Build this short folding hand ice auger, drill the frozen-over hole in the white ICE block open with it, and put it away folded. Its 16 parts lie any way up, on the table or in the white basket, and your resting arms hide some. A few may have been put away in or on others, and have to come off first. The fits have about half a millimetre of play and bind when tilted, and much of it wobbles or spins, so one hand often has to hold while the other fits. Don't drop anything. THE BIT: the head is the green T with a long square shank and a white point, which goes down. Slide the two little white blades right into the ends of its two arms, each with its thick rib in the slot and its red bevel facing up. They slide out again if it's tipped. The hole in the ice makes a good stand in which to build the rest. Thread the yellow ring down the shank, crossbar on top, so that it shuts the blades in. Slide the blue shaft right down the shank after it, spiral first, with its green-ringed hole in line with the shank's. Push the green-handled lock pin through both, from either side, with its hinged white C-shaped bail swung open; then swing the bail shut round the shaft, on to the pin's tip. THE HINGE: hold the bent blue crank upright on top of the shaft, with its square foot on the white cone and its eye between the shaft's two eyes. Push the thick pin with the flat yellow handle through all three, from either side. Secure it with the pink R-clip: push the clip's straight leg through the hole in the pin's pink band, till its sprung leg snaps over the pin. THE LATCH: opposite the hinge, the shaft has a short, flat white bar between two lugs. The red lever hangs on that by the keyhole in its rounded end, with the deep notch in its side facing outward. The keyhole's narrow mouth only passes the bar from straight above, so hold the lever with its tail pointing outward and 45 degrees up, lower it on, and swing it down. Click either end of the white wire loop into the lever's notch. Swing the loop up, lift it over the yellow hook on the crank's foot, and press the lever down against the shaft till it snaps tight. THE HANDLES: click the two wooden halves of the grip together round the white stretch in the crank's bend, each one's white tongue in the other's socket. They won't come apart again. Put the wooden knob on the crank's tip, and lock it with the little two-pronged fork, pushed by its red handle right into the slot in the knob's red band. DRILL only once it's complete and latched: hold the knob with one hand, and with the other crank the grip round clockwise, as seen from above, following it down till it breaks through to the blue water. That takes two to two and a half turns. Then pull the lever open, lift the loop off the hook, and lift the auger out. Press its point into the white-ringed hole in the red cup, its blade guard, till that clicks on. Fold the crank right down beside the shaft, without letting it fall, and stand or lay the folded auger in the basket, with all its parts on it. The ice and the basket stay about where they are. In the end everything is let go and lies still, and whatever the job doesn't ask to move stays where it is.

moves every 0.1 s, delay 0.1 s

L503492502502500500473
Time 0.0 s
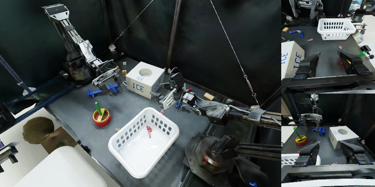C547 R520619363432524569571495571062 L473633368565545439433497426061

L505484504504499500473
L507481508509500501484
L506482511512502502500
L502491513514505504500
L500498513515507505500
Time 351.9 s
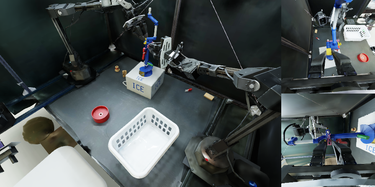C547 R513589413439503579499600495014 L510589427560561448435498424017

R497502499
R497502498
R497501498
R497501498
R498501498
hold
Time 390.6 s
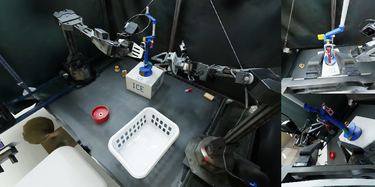C547 R518603397412512547532587537060 L505597415557537574578504438029

L500498494
L500499495
L499501495
L500501497
hold
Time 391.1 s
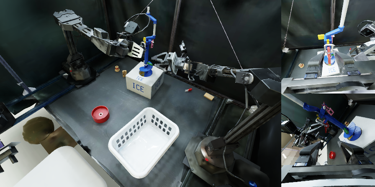C547 R518603397412512547532587537060 L505596413557538573578503437029

hold
hold
L499498499494500503490
L498495498489501505490
L499494500487500507490
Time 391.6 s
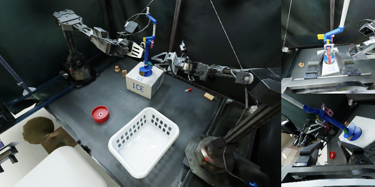C547 R518603397412512547532587537060 L505596412557541571577503436029

L500492504487499508490
L501495507487499509490
L501497507487499509490
L501498507487498509490
L501499507488498509490
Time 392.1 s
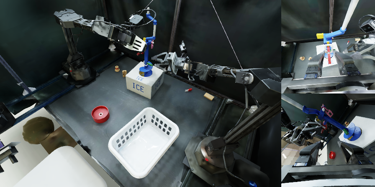C547 R518603397412512547532587537060 L505595412551561561576501435029

L501500505492499505490
L501503504497499503490
L501503502
L501502502
L501503502
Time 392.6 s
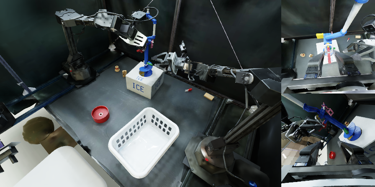C547 R518603397412512547532587537060 L505594413546569555576500436029

L501503502
L501503502
L501503502
L501503501
hold
hold
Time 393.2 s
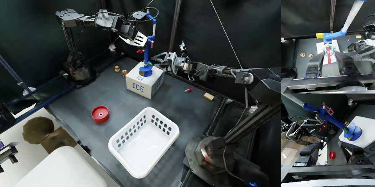C547 R518603397412512547532587537060 L505594413546569556577501436029

hold
hold
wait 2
L500499500501499498490
L499498501502497496490
L499499501500498498490
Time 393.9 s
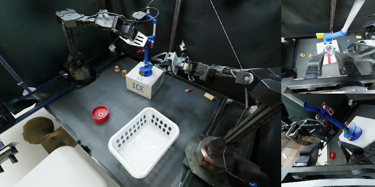C547 R518603397412512547532587537060 L505594414546569556578500437029

L499500500497500501490
hold
hold
L500497501
L500497501
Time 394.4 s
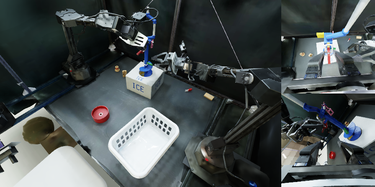C547 R518603397412512547532587537060 L505595414545570556578499438029

L500496501
L500497500
L500498500
L500498501
L500498501
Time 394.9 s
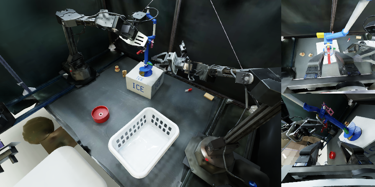C547 R518603397412512547532587537060 L505595414545570555578499438029

hold
L499498500
hold
hold
hold
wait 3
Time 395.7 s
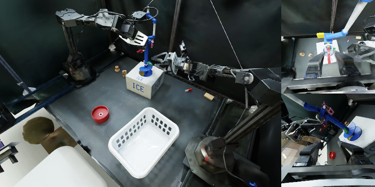C547 R518603397412512547532587537060 L505594414545570555578499438029

hold
L501502501502500498490
L501506502504501497490
L501506502504501497490
L501507502507501495490
L501507502510500493490
L501505502508500494490
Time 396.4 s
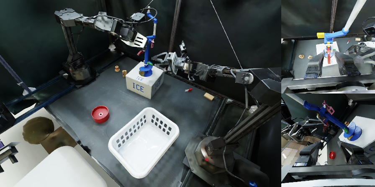C547 R518603397412512547532587537060 L506595415549564559578498437029

L500503501504500497490
hold
L499502500
hold
L499502500
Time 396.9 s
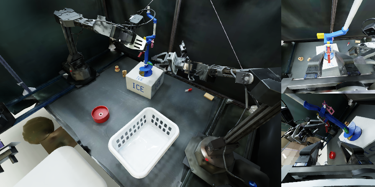C547 R518603397412512547532587537060 L506596415552559562578498437029

L500502499
hold
hold
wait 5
L500501500500500501514
L500501500501500501512
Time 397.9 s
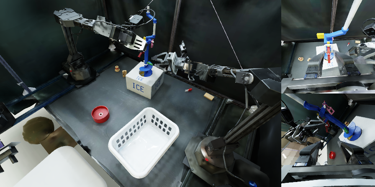C547 R518603397412512547532587537060 L506596415552559562578498437029

L500501499500500501510
hold
hold
hold
hold
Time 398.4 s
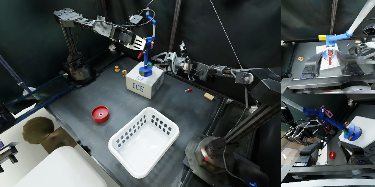C547 R518603397412512547532587537060 L506596415552559562578498437040

hold
hold
hold
hold
L496495495
L492490491
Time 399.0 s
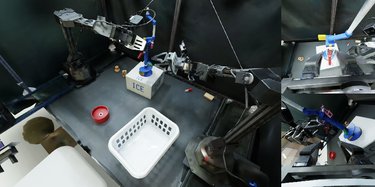C547 R518603397412512547532587537060 L506596415551559562578498437040

L489488487
L487487484
L488488485500501499460
L489491486499500499460
L492501491497499498475
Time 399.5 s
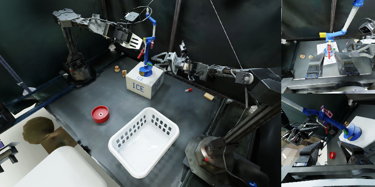C547 R518603397412512547532587537060 L502592410551559562578498437026

L495510495495498497494
L497515498495498497500
L496512499496498497500
L496507500497499498500
L496504501497499498500
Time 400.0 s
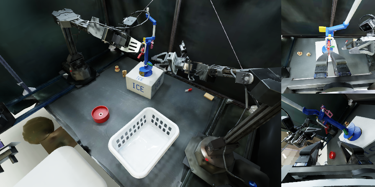C547 R518603397412512547532587537060 L500596407552561560579493439000

L496504501497499498500
L497505502497499498500
L497506503497499498500
L497505503497499498500
L497502503
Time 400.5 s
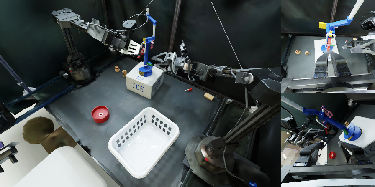C547 R518603397412512547532587537060 L500600407552562559580489440000

L497499503
L497498504
L498497504
L498498503
L498497504
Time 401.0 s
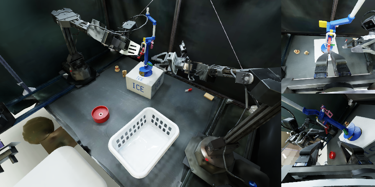C547 R518603397412512547532587537060 L500600406552562558580488441000

L498498503
L499499502
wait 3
L501502500501500500500
L501505499503501500500
L502506498504502500500
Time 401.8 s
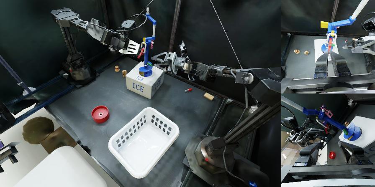C547 R518603397412512547532587537060 L499600407553562558580487441000

L502507496504503500500
L503508497503502500500
L504508499
L504507498
L504508500
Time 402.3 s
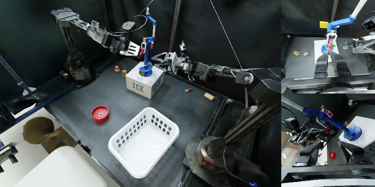C547 R518603397412512547532587537060 L500601408554560559579488439000

L505510502
L505509502
L505509503
L506510504
L505510504
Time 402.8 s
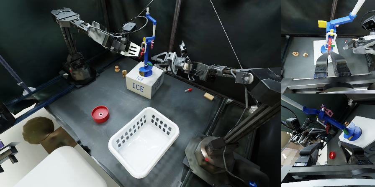C547 R518603397412512547532587537060 L501602408555560558578488439000

L506511505
L506511504
L505510503
L506511504
L507511504
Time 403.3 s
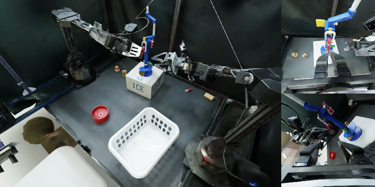C547 R518603397412512547532587537060 L503604410555560558578488439000

L506511503
L506508505
L507508506
L506507504
L506507505
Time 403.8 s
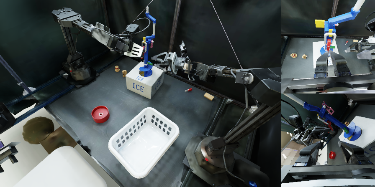C547 R518603397412512547532587537060 L504605412555560558578487439000

L506506504
L506506503
L507506506
L508506508502500502500
L508506508
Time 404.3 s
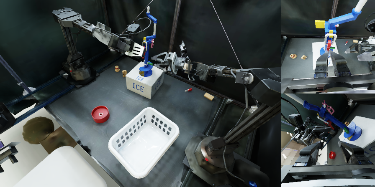C547 R518603397412512547532587537060 L505605413555560558578487438000

L500500500500500500500
hold
hold
hold
R507499505499505500485 L495500493
R515501509498509501485 L488500486
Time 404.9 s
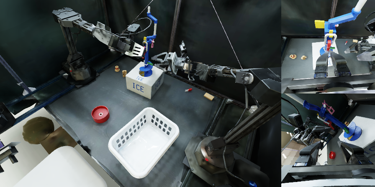C547 R518603397413512547532587537057 L505605413556560558578487438000

R527501516497516502492 L481499489501501501540
R535501519497520502500 L477497494501502502540
R535502518497519502500 L474499509502503505535
R532503515497517502500 L472502521503503509516
R529504513497515501500 L472504525503504510505
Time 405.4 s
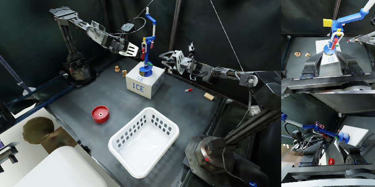C547 R530603405426512566537589525046 L497605413554561558578491437043

R530504512497515501500 L473509528504503513500
R533505512496516501500 L473512529504504515500
R530505510496514501500 L476514526504504515500
R533506509496515501500 L477515524504504516500
R537507509496517502500 L476518524504505518500
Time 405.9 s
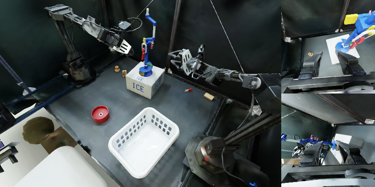C547 R543605411443515581539591511046 L485608425545568559574509433046

R530506506496514501500 L481515518503504514500
R531507505495514501500 L481516517502504514500
R536509504495515502500 L479518517502506517500
R530509503495513501500 L483515515501505514500
R533509502495514502500 L483516514501505515500
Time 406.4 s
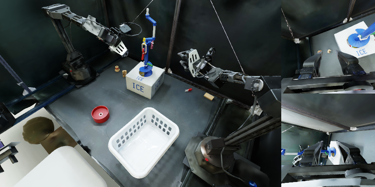C547 R558608415462519591537593496046 L476613434533574558564528429046

R535510501494515502500 L481518514501506517500
R529510500495512501500 L484516511500505514500
R532511498494513502500 L483516511499505515500
R535513496493515503500 L481517511499506517500
R529511496494512502500 L485515509499505514500
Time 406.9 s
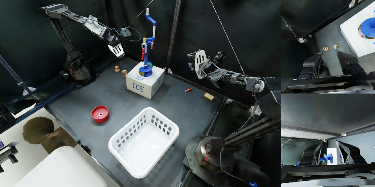C547 R570611416478525594532593483046 L470618440522580556552539424046

R530513494493512502500 L484515509498505514500
R533515492492514503500 L481517509497507517500
R527513494493512503500 L485515507498505514500
R528514491492512503500 L484515506497505514500
R531517489491514504500 L481516506495507516500
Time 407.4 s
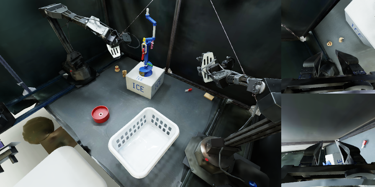C547 R585616414498535594521592466046 L462624445508585552534547418046

R525514490493511503500 L485513505496506513500
R526515488492512505500 L485514504495506514500
R528518485491513506500 L483516504494508516500
R521515488493510504500 L487513503495505512500
R522516485492511505500 L486513502494506513500
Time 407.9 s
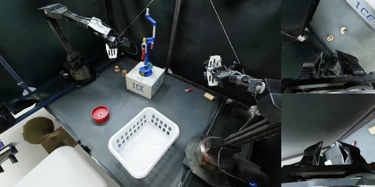C547 R597622409513546588506588453046 L455629448495589545515546412046

R523519482490512507500 L483515501491508516500
R525523478488515509500 L481516501489509517500
R526524476487515510500 L481516501488509517500
R521523475487514511500 L482516499487510516500
R517521477488513512500 L483515498486510515500
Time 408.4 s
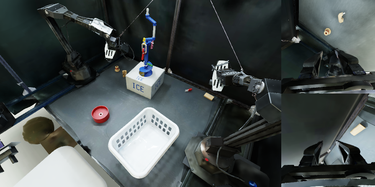C547 R607631401523562575485579440046 L448634450481592534493533406046

R511513485493509508500 L489512497490506511500
R507509489494507507500 L491511496491505510500
R506509489494507507500 L491511495490506509500
R506509489494507507500 L491511496490506509500
R506506493496505505500 L493510496492504508500
